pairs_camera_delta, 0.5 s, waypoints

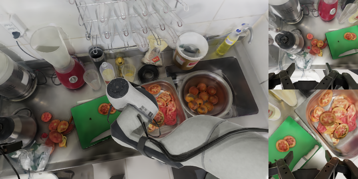R -36 102 825, 5 31 95, 92 36 -17, 88. L -463 207 607, -3 10 99, 99 -15 5, 88. Camera 1207, 0 -35 -94

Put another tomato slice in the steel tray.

R: position x=-157 y=-7 z=+79 rotation rx=+1.3 ry=+2.6 rz=-10.9 | L: position x=+0 y=+0 z=+0 grip=-1
